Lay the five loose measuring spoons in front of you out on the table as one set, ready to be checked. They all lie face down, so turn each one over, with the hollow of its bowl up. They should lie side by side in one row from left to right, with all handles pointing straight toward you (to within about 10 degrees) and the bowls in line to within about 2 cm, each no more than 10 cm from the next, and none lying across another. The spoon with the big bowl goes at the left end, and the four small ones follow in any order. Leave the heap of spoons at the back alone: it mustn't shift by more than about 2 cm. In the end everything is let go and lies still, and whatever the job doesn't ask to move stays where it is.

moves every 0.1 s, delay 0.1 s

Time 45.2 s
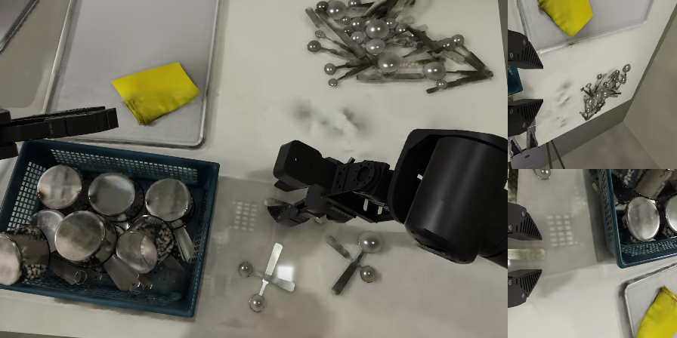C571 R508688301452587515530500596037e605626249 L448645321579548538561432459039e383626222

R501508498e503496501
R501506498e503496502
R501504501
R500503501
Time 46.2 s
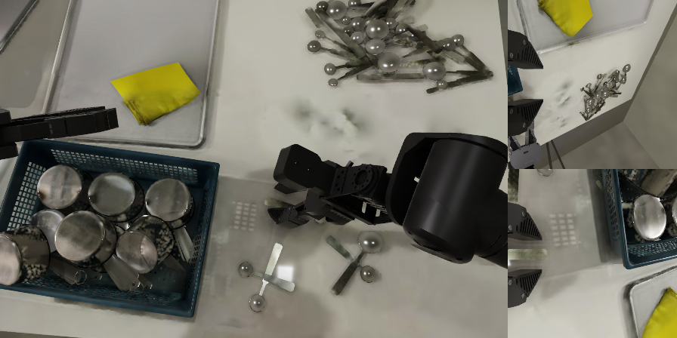C571 R508691301452587515530500596037e606625249 L448645321579548538561432459039e383626222

R500506499
R500505499
R500505500
R500504499
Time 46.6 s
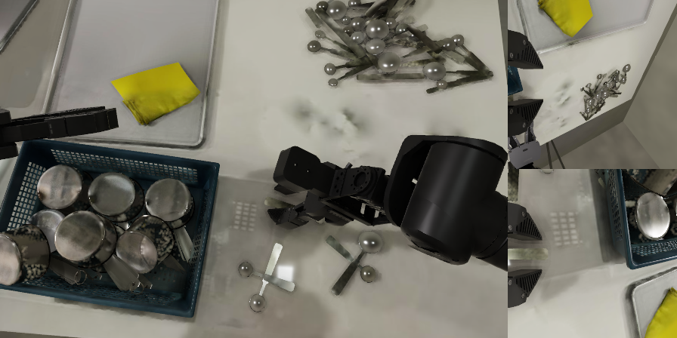C571 R508693301452587515530500596037e606625248 L448645321579548538561432459039e383626222

R500502499
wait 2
R500501499
R500502499
R500502499
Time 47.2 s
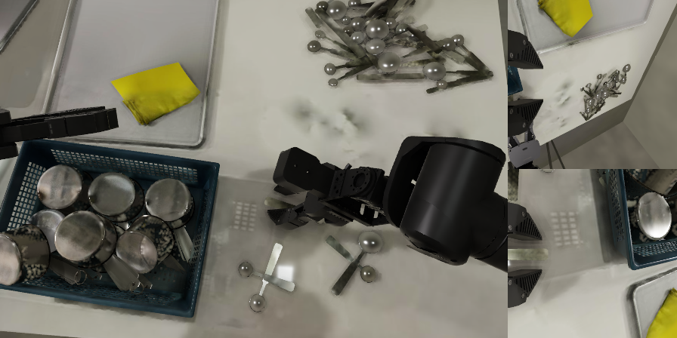C571 R508694301452587515530500596037e606625248 L448645321579548538561432459039e383626222

R500502499
R501502499
R501502499
R501502499
R501502499
R501502499
R501502499
R501502499
R501502499
R501502499
R501502499
R501502499
R501501499500499499491
R501500499500499499491
R501501500500500500464 Le495492498
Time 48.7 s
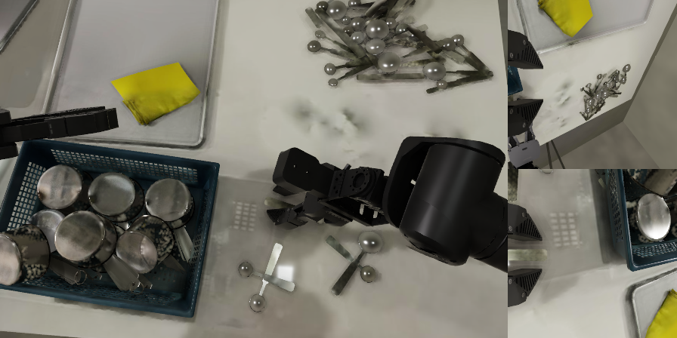C571 R508694301452586514529500596034e606625248 L448645321579548538561432459039e383625222

R502501501500500500468 Le495492498
R503502501500500499479 L500502499
R504500500500500499488
R504500500500500499488
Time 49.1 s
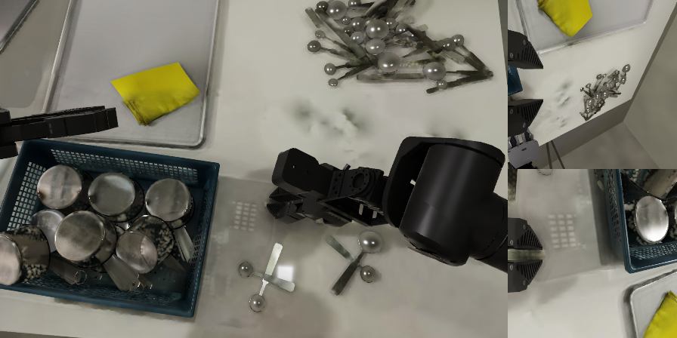C571 R507693301451586514528500596013e606625248 L448645321579548538561432459039e382624222

R503500500500501499488
R502496501502499502490 L503497502497499497500
R502491501504496505490 L505493504495498494500
R503481501507493509490 L517492508492497491500
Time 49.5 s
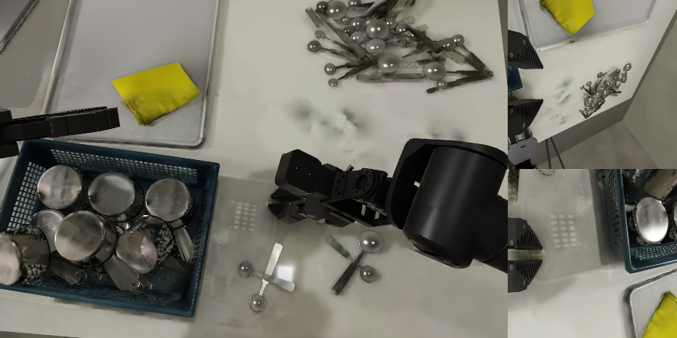C571 R508692301449585515527499596013e608624247 L449644321580547537559429462039e381623222

R503473501509492511490 L529494509490495489500e499497509
R504482501507495507490 L522498505493497493500e499497505
R505481501506495507490 L523502501493498493500
R504474501508493510490 L531500503490496491500
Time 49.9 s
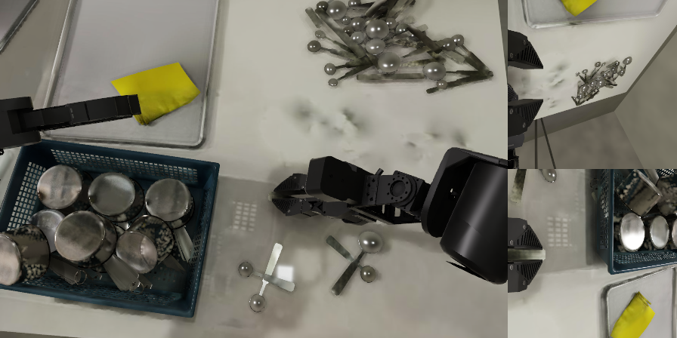C571 R508684301437576518518492598013e617619240 L458642324584540537551418473039e381623225

R507479504507496508490 L526501501492497493500
R508479504506495508490 L528500500492498493500
R508472505508493510490 L533499502490496491500
R509480507507496507490 L527500499493498493500
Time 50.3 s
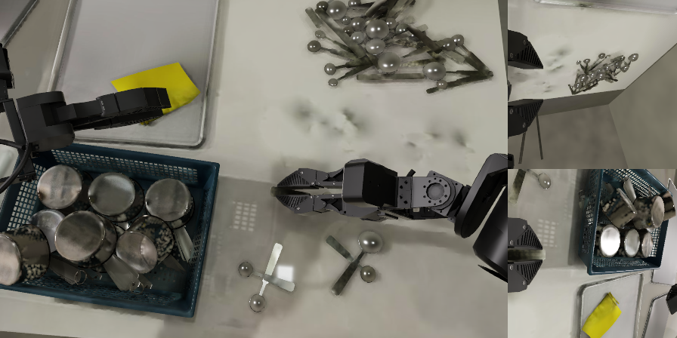C571 R510675302426564518511484598013e623615234 L469642325586535537542410488039e383625226

R509480505506495508490e507497487 L527499498491499494500
R510472505508493511490 L533498502488497492500
R511481508506496507490 L526499499492498494500
R511481507507496507490 L526499498491499494500
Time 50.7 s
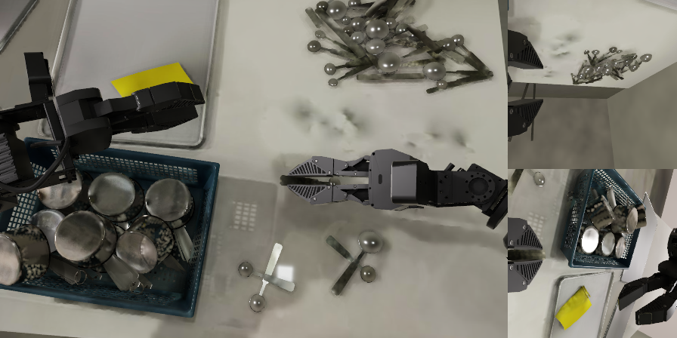C571 R513666303417553517505476597013e627612229 L480643325588532535533406503039e387630228

R511471507510493511490 L532497501487498492500
R511482507506496507490 L525498498492499495500
R511482508506496507490 L525497498492499495500
R511471507509492512490 L531497500487499493500
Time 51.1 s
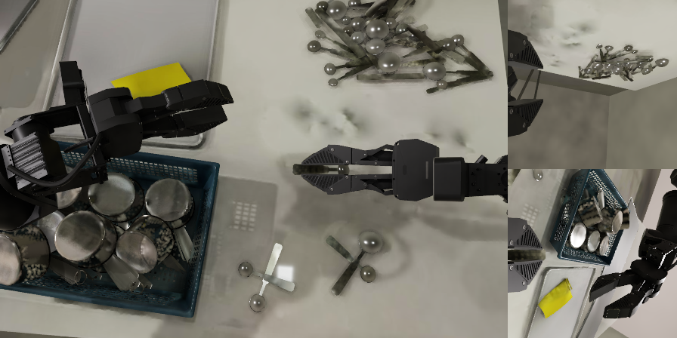C571 R517658305410541515500467595013e627612228 L490643325589530534525405519039e391635230

R515468512510492513490 L538497497484500491500
R515469512510493513490 L536495499485500492500
R513467512511492513490 L535494498485501492500
R512468513510492513490e481522514 L534493498485501492500
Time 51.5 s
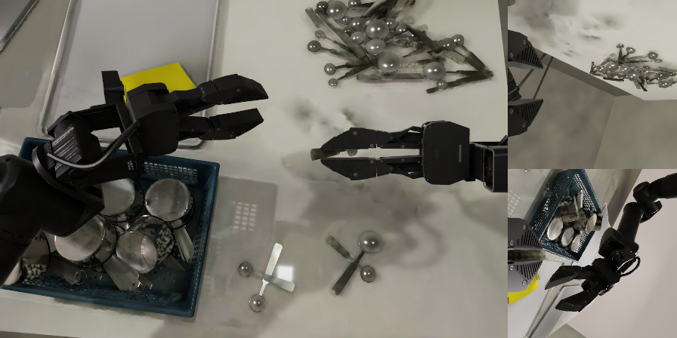C571 R523646307403522506495455589013e624616230 L503644325592526528513410541039e399641233

R507478511507496508490e486515509 L521494499492501495500
R505481510506498507490 L518493498493501495500
R504478507507496508490 L518494499491501495500e521513502
R503477509507496508490 L519494498492501495500e524515501
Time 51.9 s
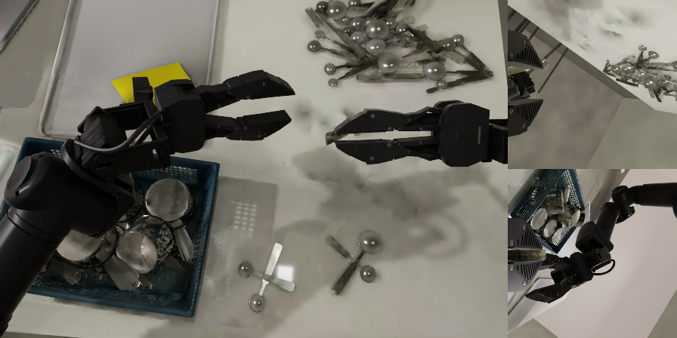C571 R526638310400509500495446584013e618622235 L513642324595523523507416554039e405645236

R502483508505497506490 L511493501495500496500
R500485507505497506490 L508494502494500497500
R498486506505496506490 L509494501493500496500
R497487506505497506490 L509493499494501496500e522511497
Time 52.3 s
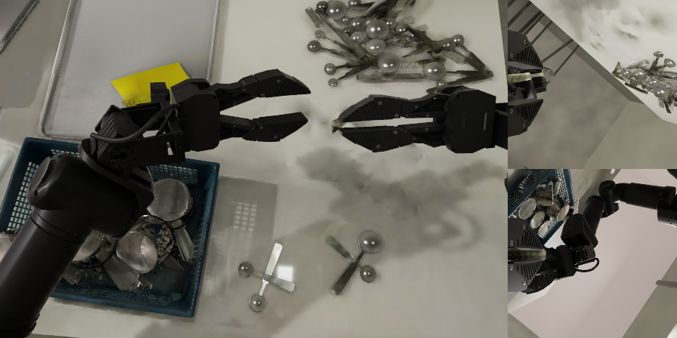C571 R526633312400501494495440580013e612626240 L517641324596520521503423563039e412649236

R498488505505498505490 L507494499496501497500e524512495
R498489504504498504490 L504496502496499497500
R499490504503498504490 L503499501496500498500
R498491503504498505490 L504497499496501497500e518508496
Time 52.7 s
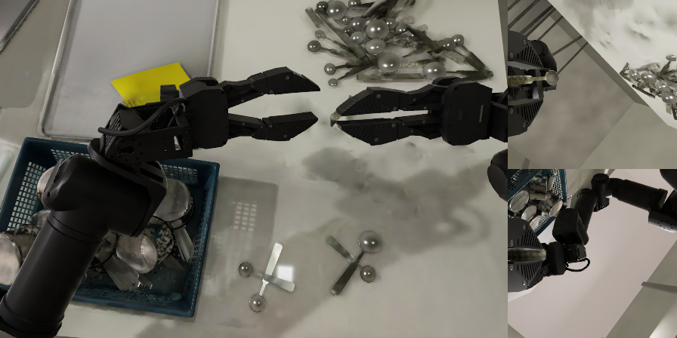C571 R525630312401495490495436577013e607628244 L520640324597517518500427568039e419652235

R497491503505497506490 L504497500495500496500e523509494
R496492503505497506490 L502497501495499496500
R498493504503499504490 L500499501497500498500
R500494503 L499499501
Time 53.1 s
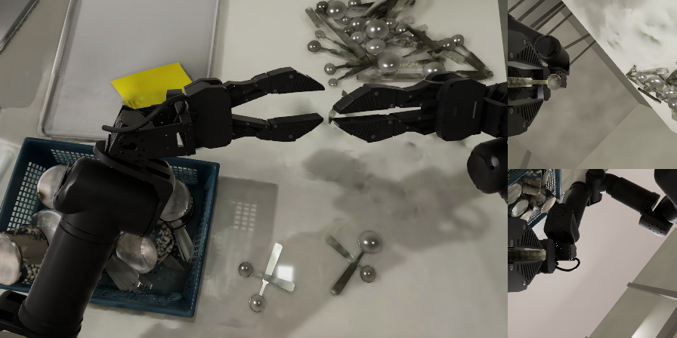C571 R524629313402489485497433574013e601631247 L522639323598514517498431573039e424654234

R501494502
R500495502 L500499501
R501495502 L500498501
R501495502 L500498501
R501495502 L500498501
R500495501 L500498501
R500495501 L500498501
R500495501
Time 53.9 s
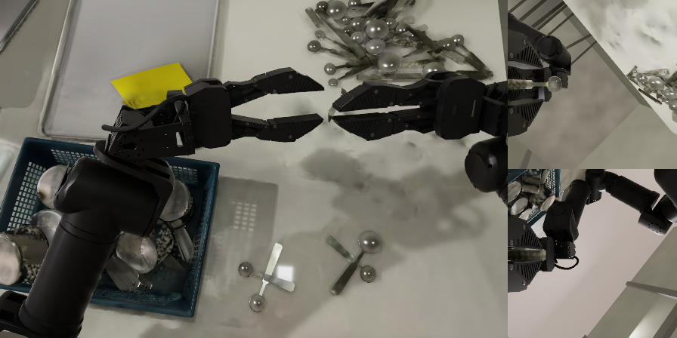C571 R524628313402488486497432574013e600631248 L522639323598514516497432573039e425654234

R501496501
R501496501
R501496501
R501496501
R501496501
R500496501
R500497501
hold
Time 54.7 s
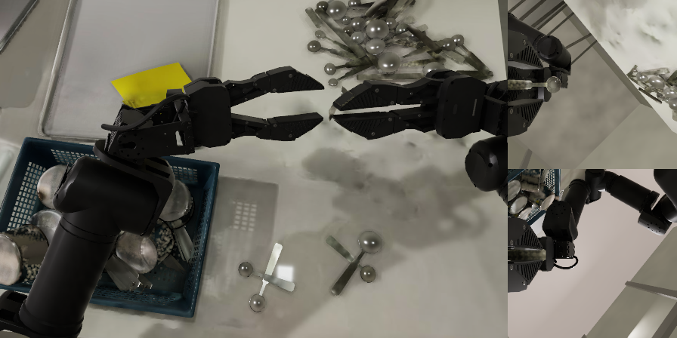C571 R524628313402488486497432573013e600631248 L522639323598514517497432573039e425654234

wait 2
L504499500
L507499499
L509499498
L508498498e511503498
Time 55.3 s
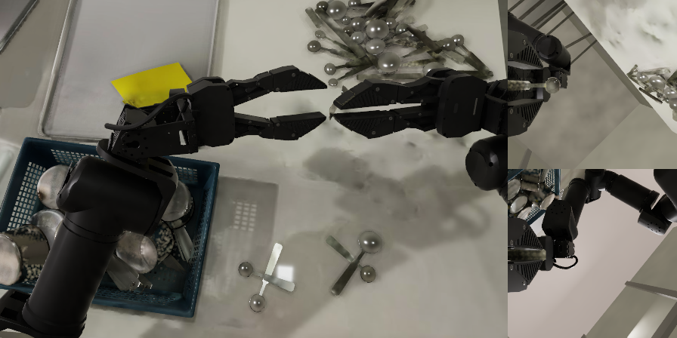C571 R524627313402488486498432573013e600631248 L523639324598514517497432573039e426655234

L507497498e511503497
L505497499
L504499499
L505497498
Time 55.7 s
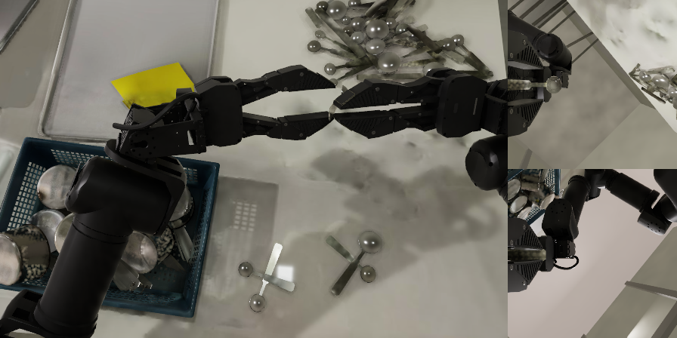C571 R524627313402488486498432573013e600631248 L525638323598514517497432573039e429655234

L504497498500500500462
L502498498500500500462
L502500498500500500472
L502500498500500500489
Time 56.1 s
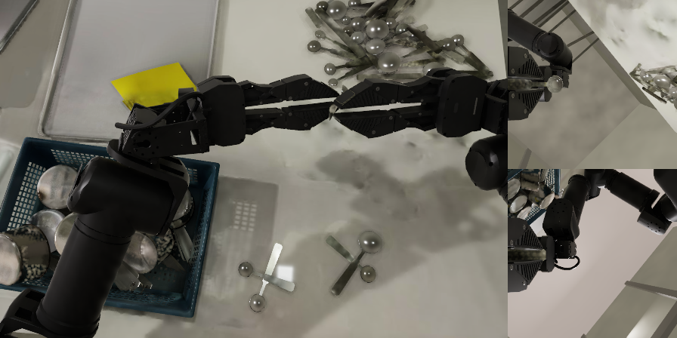C571 R524627314402488486498432573013e600631248 L526637323598514517497432573013e429656234

L501500498500500500489
L501500498500500500488
L501500498
L501500498
L501500498
L501500498
L501500498
L501500498
L501500499
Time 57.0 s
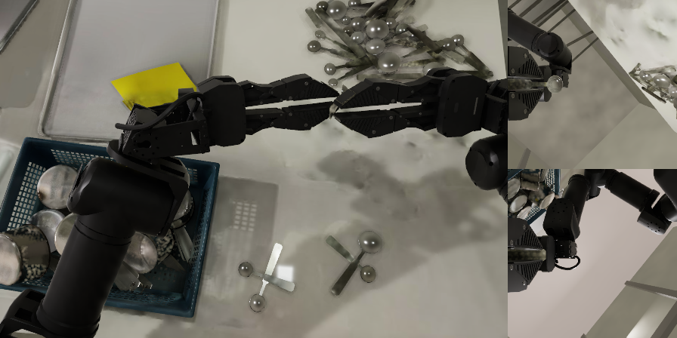C571 R524627314402488486498432573013e600631248 L526637323597514517497432573013e430656234

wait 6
R500501500500500500517
R500500500500500500517
R500500500500500500514
R500499500500500500506 L498501503
L498501503
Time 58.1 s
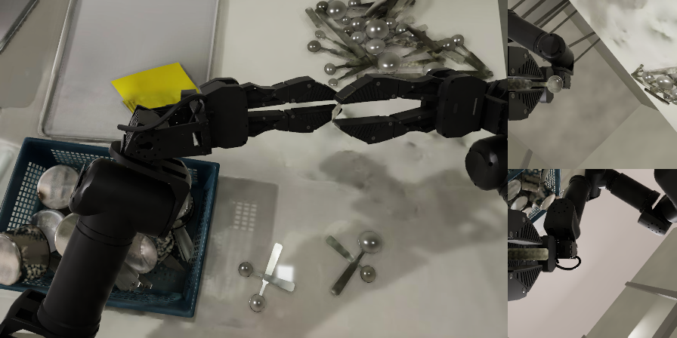C571 R524628313402488485497432573027e600631248 L527637322598514516497432573013e430656234

L498500502
L498500502
L498500502
R505499499500500497509 L496502503503501504490
R508498498500499493509 L493503504505502508490
R514502491500498489507 L489506506508504512490
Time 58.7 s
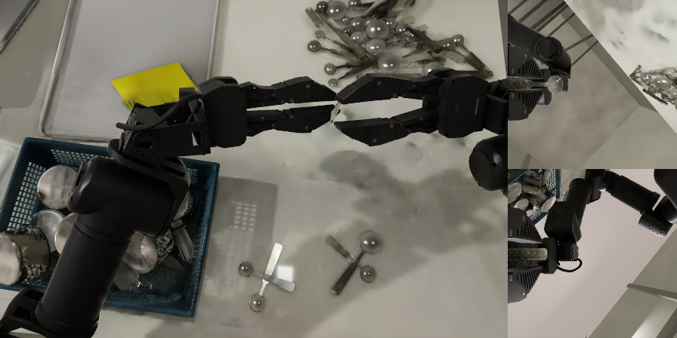C571 R525628313401492485495432573032e602629247 L526638322597517516501430572013e428655235

R517505484501498487500 L487510507511505514490
R515512479501498485500 L487514510512505516490
R511516476500498485500 L489517511511505516490
R508519475500498485500 L492518511511506515490e496490520
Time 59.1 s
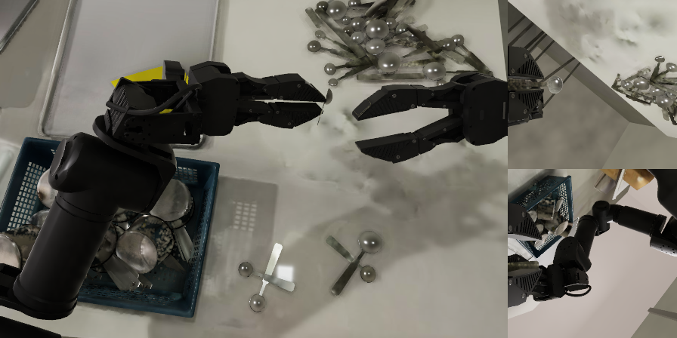C571 R531631307402511483480434572037e613623242 L521642325593535512521423560013e423651243

R507521475500498485500 L493520511511506516490e497490519
R505521475500497486500 L495520511511505516490
R504521475499497486500 L496519510511506516490
R503521476499498486500 L497520509510506515490
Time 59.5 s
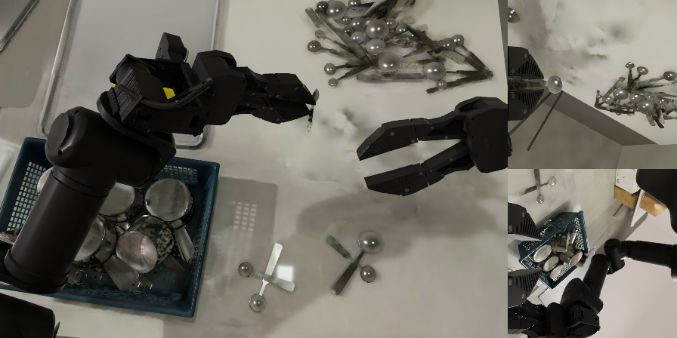C571 R533640297407532480464440571037e622616236 L519651329583554512544422544013e421647250

R503522477500498486500 L497520510511506515490
R502523477500497485500 L498521509511506516490
R501522477500497485500 L498520509511506516490
R500521478500498486500 L499520509511506516490e498487517
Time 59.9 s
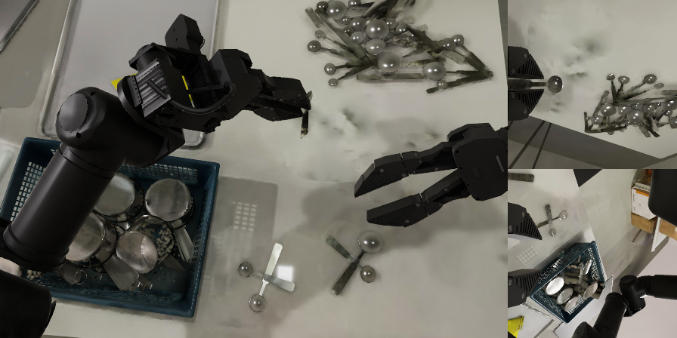C571 R534650288417551477449450570037e627610231 L518660332570570515565429527013e421643257

R500521478500498486500 L499521509511505516490e499487516
R500522478500497486500 L499520508511506516490
R499522480500497486500e502499494 L500520506510506515490
R499523481500498486500e501501495 L500520507511506515490
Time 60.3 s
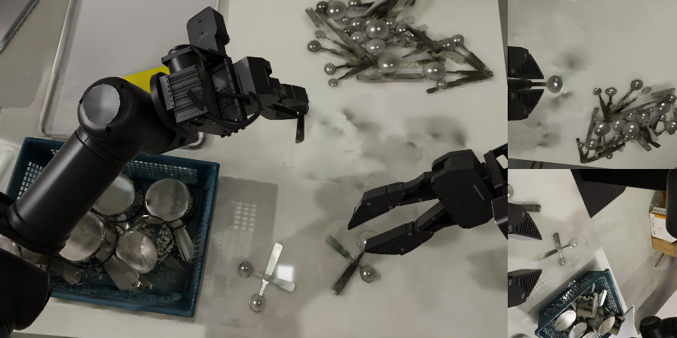C571 R535660279431568475438462568037e630606228 L517668335554581522581443511013e421638263

R498523480500498487500 L501521506511506515490
R498524480500497486500 L501521505510506516490
R498525481500497486500 L501520504510506515490
R497513489500498493500 L502511502506504509490
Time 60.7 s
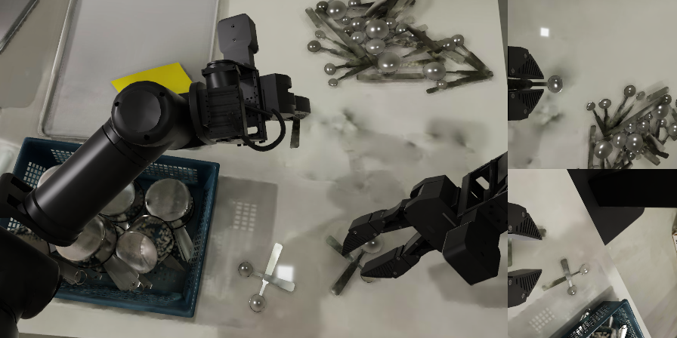C571 R535671272447581474429476567037e630607227 L517677338536588531593463496013e425637266

R498511492500498494500 L501510502505503508490
R500515493500499491500 L499511504507503509490
R497514492499498492500 L501512501506504508490
R497509495500498495500 L500508501504503506490e501495505
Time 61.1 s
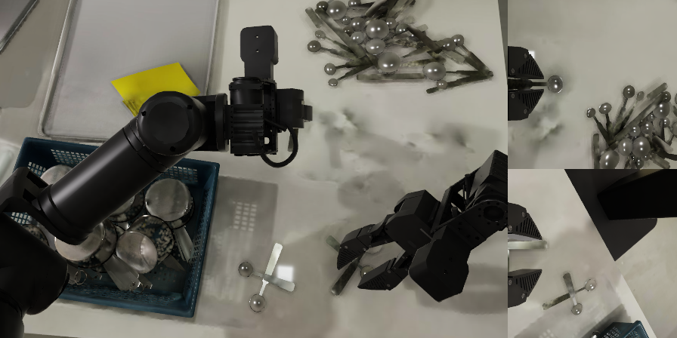C571 R535677268458586472426485565037e628609229 L517682338527589538596476488013e427636268

R498507497500499495500 L500506502504502506490e501494506
R499507497500499494500 L498506503505502507490
R498507498500499495500 L499506502504502507490
R498505498500499496500 L500504501504502505490
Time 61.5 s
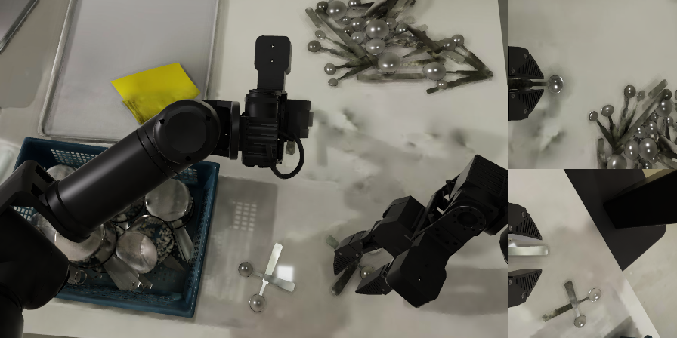C571 R535681267466590472424491564037e626612231 L517685339520588542598486484013e428635269

R499504499500499496500 L500503502504502504490
R499503499500499497500 L500503500502502503490
R499504499500499496500 L500502501503502505490
R499504500500499494500 L499502502505502507490
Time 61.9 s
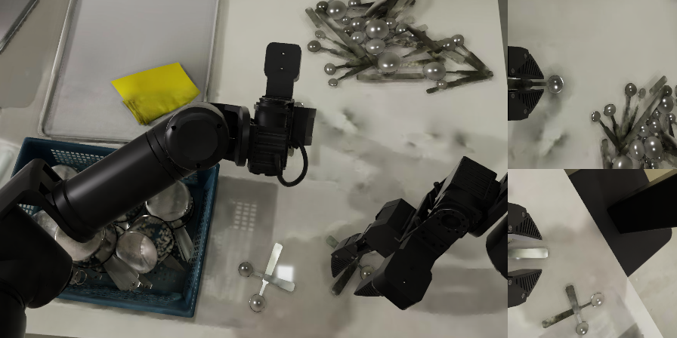C571 R535683266471592472423496564037e625614232 L517686339516588546598493481013e429635270

R498503500500498495500 L501502501504502506490
R498501500 L500501501502501503490
hold
L499500502
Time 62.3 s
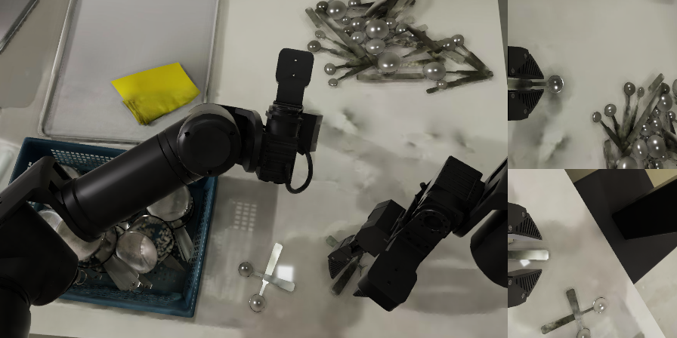C571 R535684266477593471422500562037e623616235 L517687339511586549598500478013e431635270

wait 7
R500508500 L500505500
R500517499 L500510500
R499520497 L499513499
R499518496 L499514497
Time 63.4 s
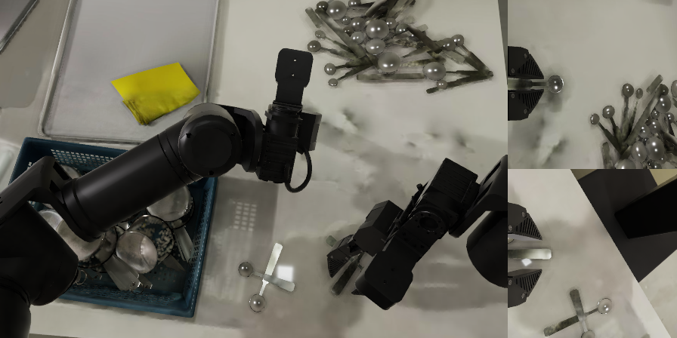C571 R535688267477593472422500563037e622616235 L517688340511586550598500478013e431635270

R499514497 L500512496
R499511498 L500509496
R499507498 L500507497
R499504498 L500506497
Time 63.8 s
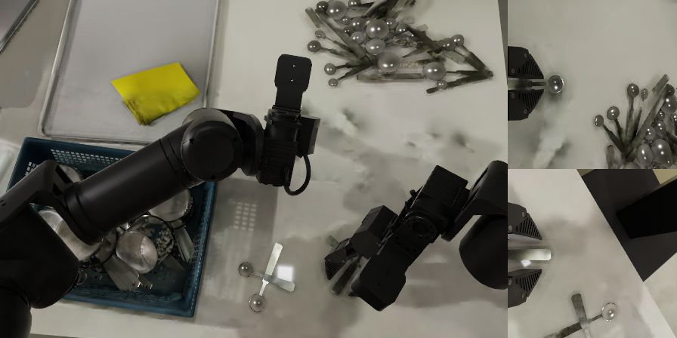C571 R535693266477593471422500563037e621618234 L517691340511586550598500478013e431635270

R499502499500500500462 L499506497499500500518
R499501499500500500462 L499506496499500500518
R499500498500500501473 L499505496499500501515
R499501499500500501488 L499503497500500501506
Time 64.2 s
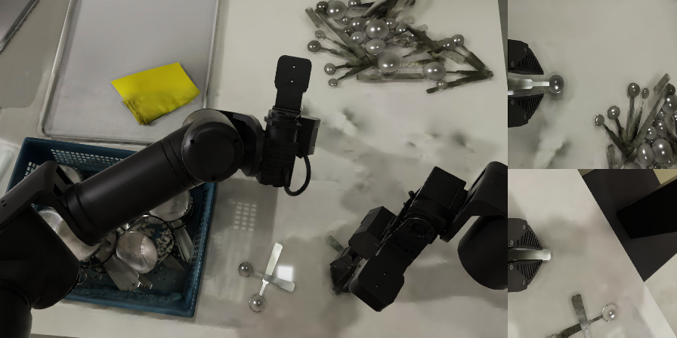C571 R534694266477593472422500563012e621618234 L517692340511586550598500478026e431636270

R500501498500500500488 L499503498
R500501498499500500488 L500502498
L500502497
L500502497
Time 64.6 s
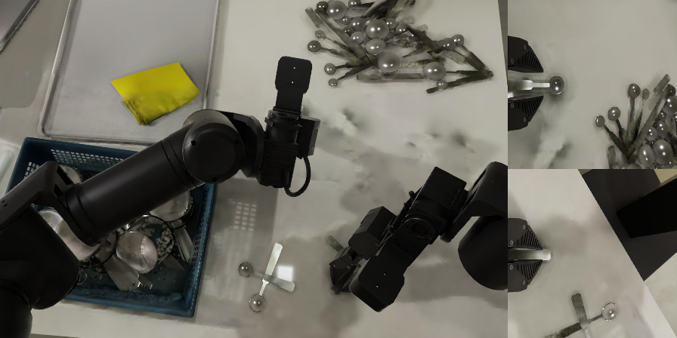C571 R534694266477593472422500563012e621618234 L517692340511586550598501478030e431636270

R500495499500501504490 L500499497496498497500
R499490499499503508490 L500496497493496494500
R501478504499504513490 L498488500491492490500
R501469509499505516490 L496483500488490488500
R503465517500506516490 L496477500488490487509
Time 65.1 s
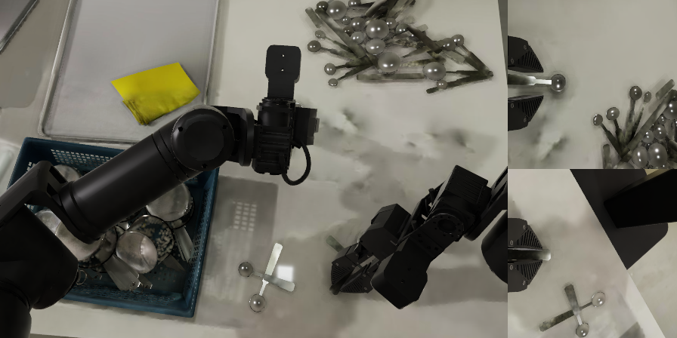C571 R533687267462588471425489566012e625614231 L518689339517589542598488486030e430636269

R502465521500506517490 L495475501489490487509
R502466525499506517490 L495476501488490487506
R502468527499506516490 L495476501488490487500
R501469530500506517490 L493476501488490487500e486494501
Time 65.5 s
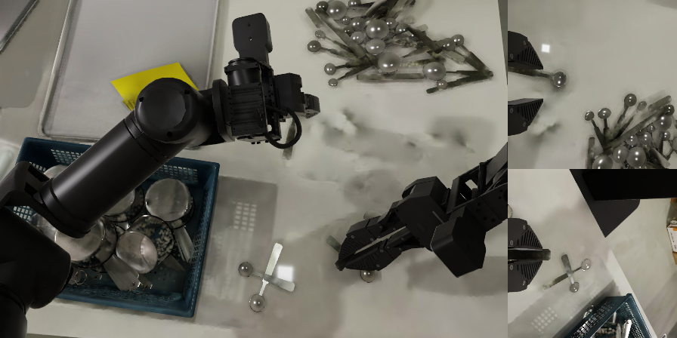C571 R533672275439575474436473572012e628610228 L517678339530591529595468504038e428635269

R501470531500506517490 L493477500488491487500e484493501
R499472532499506517490 L493475503489491487500
R498472532499506518490 L494473502489490487500
R498473533499506518490 L492475501488490487500
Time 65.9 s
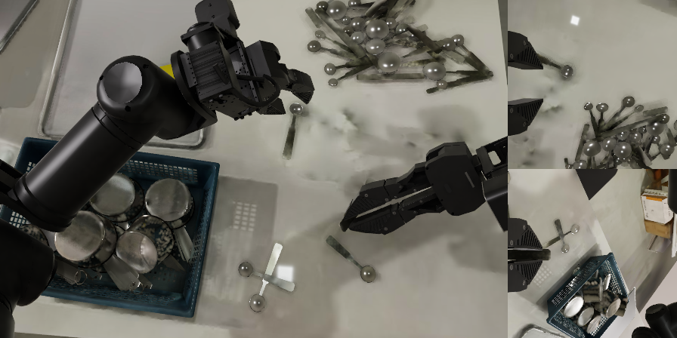C571 R532659288421557478450460577012e626612230 L515668339545588518585452523038e423633269

R499474533499505517490 L494476500488491487500e485494499
R498474534499505517490 L493477501488490487500e483491500
R497472535500506518490 L493475501489491488500
R496473535500506518490e477523513 L496473500489491487500
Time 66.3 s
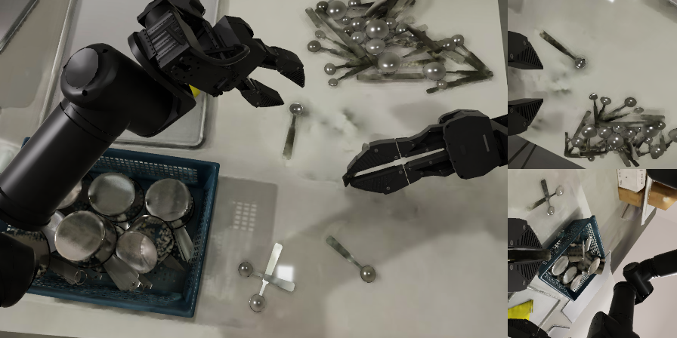C571 R531648301407534484468451581012e620619235 L513657339559580510570443544038e418632268

R496474535499506518490e474523514 L496475500488490487500
R494473534499506518490 L499476498487491487500e494501496
R494474534500506518490 L502476497488491487500e496502496
R492472534500506518490 L504477498488491488500
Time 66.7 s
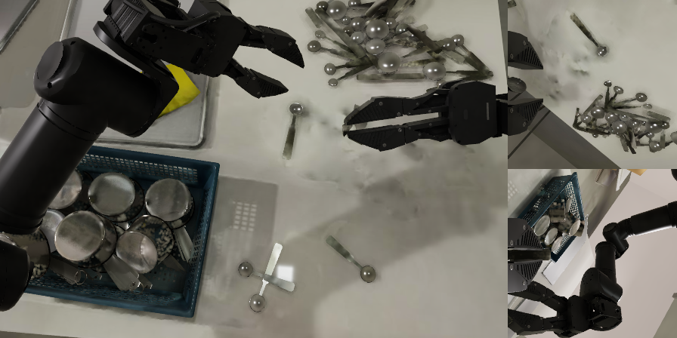C571 R529638315401509491487447584012e610627241 L513646339573568506551440562038e417633266

R490473532499506518490 L509477496488491487500
R491479522500505514490 L509485496491493489500
R494487512500503510490 L506493496493495492500
R497491508500502508490 L504497497494496494500e513514492
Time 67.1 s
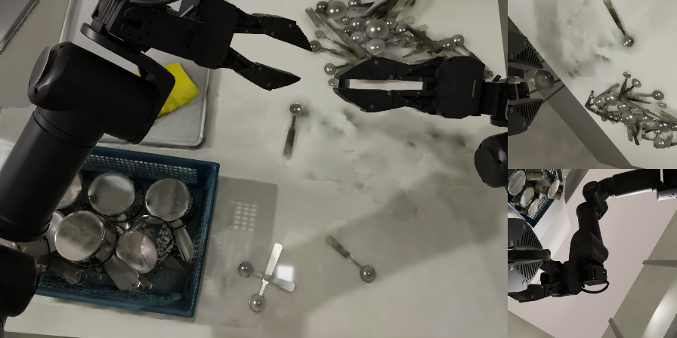C571 R525629325401488498505447585012e600631247 L516638338582556506533444576038e419636264

R497494506500502506490 L504497498496497496500e515513492
R498494505500502505490 L503498498496498496500
R499495504500502505490 L501498498497498497500
R500497502500501503490 L500500498498499498500
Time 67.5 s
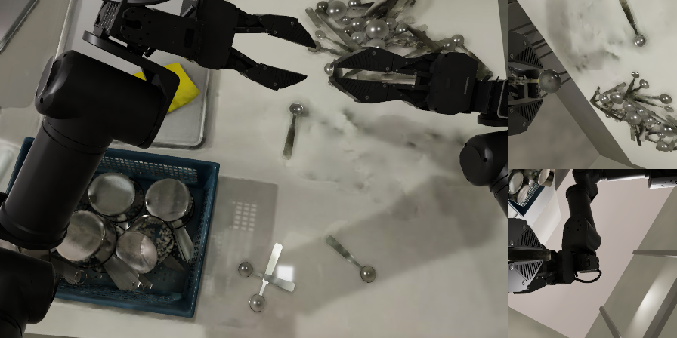C571 R524626327402480500511448585012e596633248 L517637338585552507527446580038e423639263

R499497502500502504490 L502499498497498497500
R499495502500502506490 L502499498496497496500e511510492
R497496501500502507490 L503499497495497495500e513512491
R498497501500502505490 L502500498496498496500
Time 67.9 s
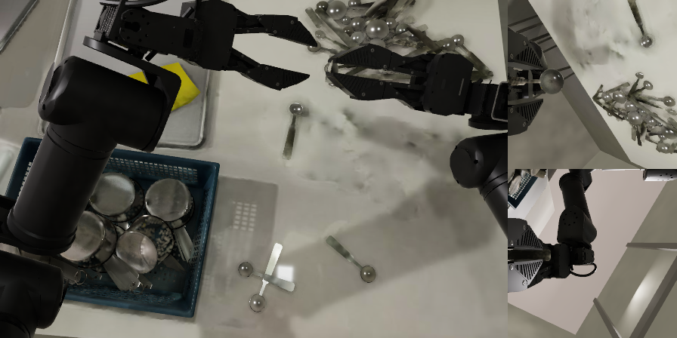C571 R523625328404474502516449584012e593635248 L518636338587548507522449583038e425641261

R500499501500501503490
R502499501
R502499501
R502498501
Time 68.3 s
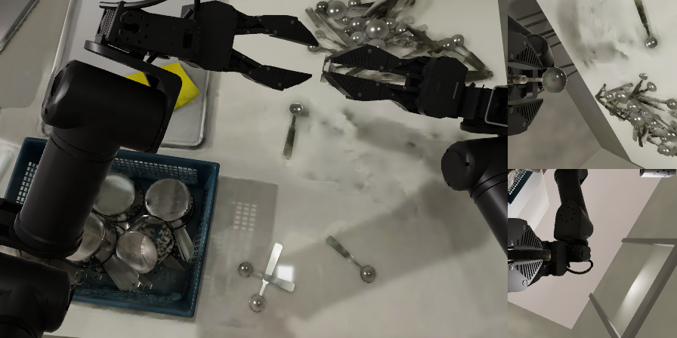C571 R522625328404471503518450585012e592636248 L518636338588547507520450584038e427643260

R501498500
R501498500
R501498500
R502498500
R502498500
R502499501
R502499501
R501498501
R501498500
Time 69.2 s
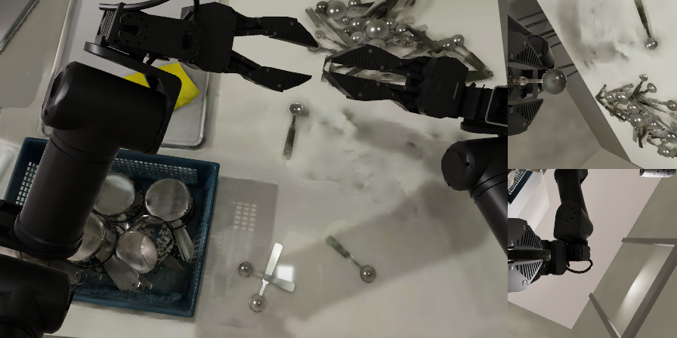C571 R522625328404471503518450585012e591636248 L518636337588546507519450584038e427643260

R501498500
R501498500 L504500498
R501498500 L507499496
R502498500 L508500494500500500500
R502499500 L507501495
R502500501 L506501496
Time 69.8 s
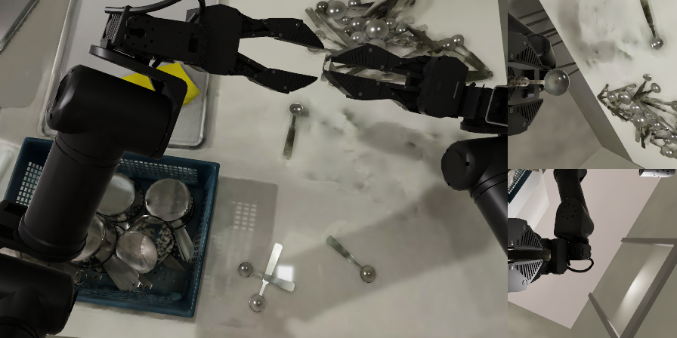C571 R522625328405470503518450584012e592636248 L521635336589546508519450585038e428643260

L506501497
L504501498
L504500497
L504499497500499500500
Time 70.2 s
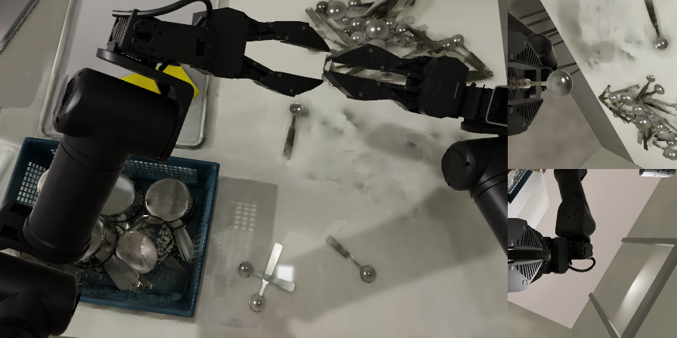C571 R522625329404471503518450584012e591636248 L522635335589546508519450585038e429644259

L504500497
L502501498500500500463
L501501500500500500463
L501501500500500500473
